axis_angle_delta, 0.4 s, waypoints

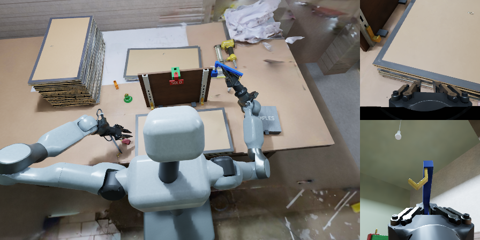R 556 -325 377, 50 59 64, 77 -64 -1, 12. L 344 226 87, 15 -60 -79, -97 -25 0, 27. Camera -193 -37 1215, 47 -3 -88, -9 -100 -1

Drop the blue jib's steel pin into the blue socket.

right position: 0.0 0.1 -0.8; rotation: -0.65 0.72 -0.25 0.3; gripper: 0.0
left position: 0.0 0.0 0.0
